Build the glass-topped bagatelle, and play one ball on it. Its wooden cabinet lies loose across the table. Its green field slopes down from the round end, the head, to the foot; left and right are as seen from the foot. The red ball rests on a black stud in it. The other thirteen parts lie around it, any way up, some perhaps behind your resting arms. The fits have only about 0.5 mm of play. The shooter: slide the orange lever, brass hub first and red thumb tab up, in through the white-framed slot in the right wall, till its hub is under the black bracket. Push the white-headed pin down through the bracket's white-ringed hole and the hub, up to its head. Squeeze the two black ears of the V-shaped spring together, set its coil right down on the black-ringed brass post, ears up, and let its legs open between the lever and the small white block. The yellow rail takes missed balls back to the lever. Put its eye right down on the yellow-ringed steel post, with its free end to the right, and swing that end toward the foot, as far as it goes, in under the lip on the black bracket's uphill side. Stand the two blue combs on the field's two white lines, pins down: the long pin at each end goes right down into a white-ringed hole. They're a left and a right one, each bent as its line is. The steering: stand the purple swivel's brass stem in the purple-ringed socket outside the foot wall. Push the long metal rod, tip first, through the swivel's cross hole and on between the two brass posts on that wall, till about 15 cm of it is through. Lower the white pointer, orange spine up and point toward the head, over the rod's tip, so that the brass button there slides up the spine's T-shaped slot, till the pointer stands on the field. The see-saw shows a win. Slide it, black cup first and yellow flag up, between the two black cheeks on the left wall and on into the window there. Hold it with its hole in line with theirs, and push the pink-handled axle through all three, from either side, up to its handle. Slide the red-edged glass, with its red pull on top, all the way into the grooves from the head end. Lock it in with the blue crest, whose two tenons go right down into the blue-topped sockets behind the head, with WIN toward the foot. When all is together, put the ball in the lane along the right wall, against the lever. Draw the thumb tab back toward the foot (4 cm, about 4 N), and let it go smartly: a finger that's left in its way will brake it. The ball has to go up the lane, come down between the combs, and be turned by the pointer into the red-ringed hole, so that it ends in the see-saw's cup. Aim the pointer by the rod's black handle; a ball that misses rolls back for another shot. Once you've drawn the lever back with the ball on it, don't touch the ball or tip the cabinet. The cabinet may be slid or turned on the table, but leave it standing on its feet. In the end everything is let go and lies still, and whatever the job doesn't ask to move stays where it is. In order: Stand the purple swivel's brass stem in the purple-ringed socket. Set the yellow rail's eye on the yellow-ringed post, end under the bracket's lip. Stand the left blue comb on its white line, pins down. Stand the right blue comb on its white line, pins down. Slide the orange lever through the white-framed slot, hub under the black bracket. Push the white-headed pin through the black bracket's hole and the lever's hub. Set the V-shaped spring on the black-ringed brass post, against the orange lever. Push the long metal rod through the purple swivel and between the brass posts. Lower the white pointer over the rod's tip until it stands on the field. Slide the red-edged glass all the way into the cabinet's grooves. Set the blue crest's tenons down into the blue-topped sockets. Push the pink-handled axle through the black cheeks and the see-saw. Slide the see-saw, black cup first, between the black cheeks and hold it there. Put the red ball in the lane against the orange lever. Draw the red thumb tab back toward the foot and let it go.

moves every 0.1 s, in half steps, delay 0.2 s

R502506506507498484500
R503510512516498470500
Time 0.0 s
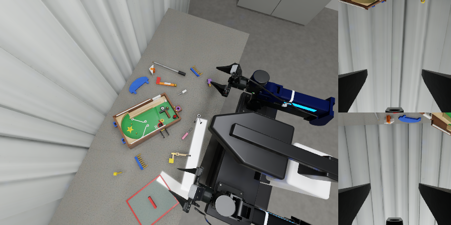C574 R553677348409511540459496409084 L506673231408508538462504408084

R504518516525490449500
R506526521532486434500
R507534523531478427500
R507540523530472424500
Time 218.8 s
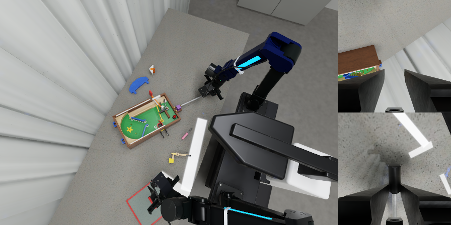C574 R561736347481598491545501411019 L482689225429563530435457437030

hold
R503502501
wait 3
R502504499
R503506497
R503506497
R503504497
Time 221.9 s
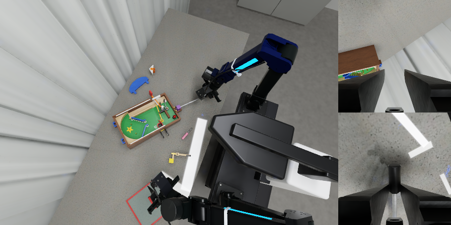C574 R557737344482598491545500411019 L482689225429563530435457437030

R487498494
R487498494
R486498493
R491498495
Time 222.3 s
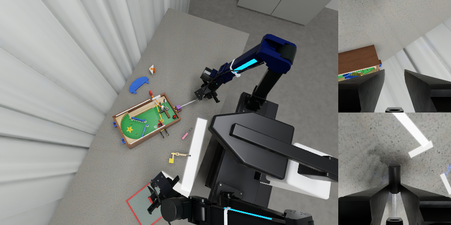C574 R555737343481598491545501411019 L482689225429563530435457437030

R494498496
R491498495
R491500495
R489500494
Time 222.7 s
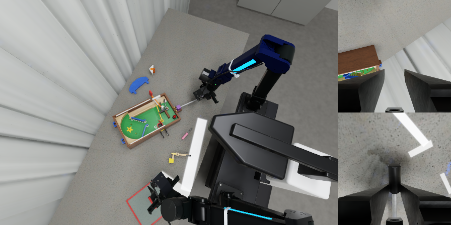C574 R553736342482598491545500411019 L482689225429563530435457437030

R489498494
R489498494
R494500496
hold
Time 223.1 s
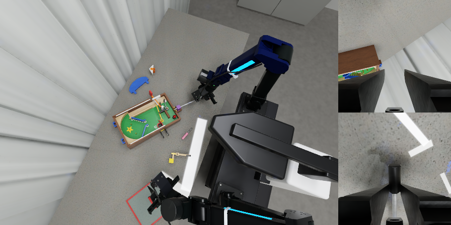C574 R551736341481598491545500411019 L482689225429563530435457437030

hold
hold
R497500497
R491498495
R487498494
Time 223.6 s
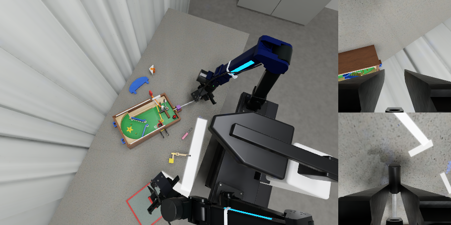C574 R550736341481598491545500411019 L482689225429563530435457437030

R486498493
R486498493
R486498491
R481496490
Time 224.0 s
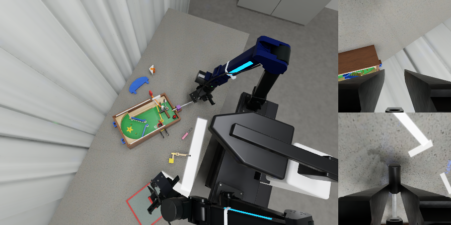C574 R549736340482598491545500411019 L482689225429563530435457437030

R478496489
R473494487
R500500500500500500490
R500500500500500500490
